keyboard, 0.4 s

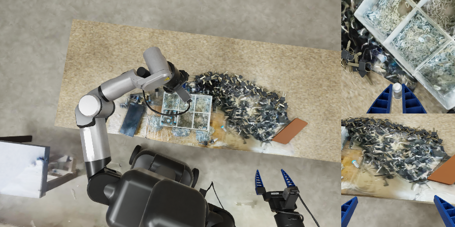R 428 861 -192, -3 57 82, 100 2 2, 102. L 51 918 194, 36 93 -8, -74 23 -63, 12. Camera 1034, 0 100 8, 100 0 0

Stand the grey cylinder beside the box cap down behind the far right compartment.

L> d73 f5 w17 k18 q17 l13 x12
